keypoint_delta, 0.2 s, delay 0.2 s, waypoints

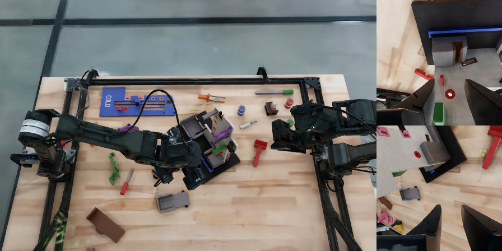R 246 822 321, -58 82 2, 82 58 -3, 19. L 15 901 317, 54 80 25, -45 2 89, 28. Camera 1041, -1 90 43, 100 1 0

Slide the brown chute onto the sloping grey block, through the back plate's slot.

R500500500497497501504502500 L483513499491507496494506488
